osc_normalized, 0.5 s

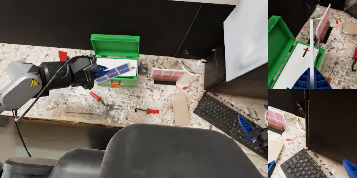R 242 -414 268, 74 32 -59, 41 -91 2, 102. L 360 148 270, 37 -72 -59, -91 -42 -5, 5. Camera 125 17 914, 26 2 -97, 8 -100 0

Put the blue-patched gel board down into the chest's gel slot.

[0.000, 0.000, 0.000, 0.000, 0.000, 0.000, -1.00, 0.052, -0.023, -0.058, 0.112, 0.050, -0.241, 1.00]
